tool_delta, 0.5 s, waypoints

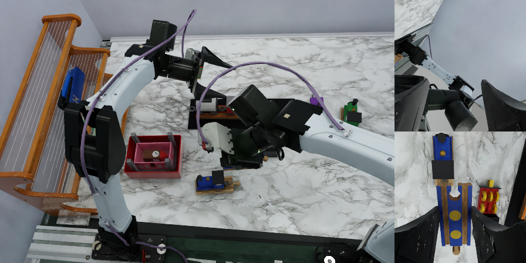R 14 722 332, -58 81 6, -7 -12 99, 44. L 0 627 501, 93 36 -5, 33 -75 57, 70. Camera 865, -10 86 50, 99 12 0

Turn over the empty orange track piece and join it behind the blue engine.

R450478527510488506456 L500497501501499499501
